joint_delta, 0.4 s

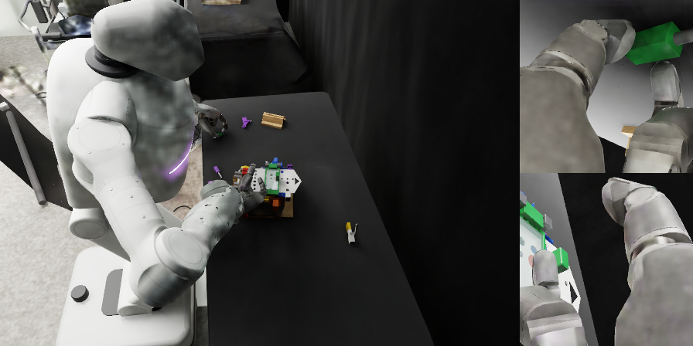R joints 90 -62 -33 123 15 -28 5, 336 -27 200, 19 98 -1, -29 7 95, 48, tips -51 -67 200, -48 -125 200, -24 -78 97, -5 -82 91, 16 -87 80. L joints 22 -72 5 101 -82 -59 -29, 238 386 14, 33 -22 -92, 58 81 2, 20, tips -44 80 195, -43 108 195, -25 77 99, -5 79 94, 14 83 85. Camera 259 -829 1058, 8 68 -73, 99 -12 0

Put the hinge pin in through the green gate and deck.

R500500500500500500500501t500500500i500500500l500500500 L459507551495486513498499
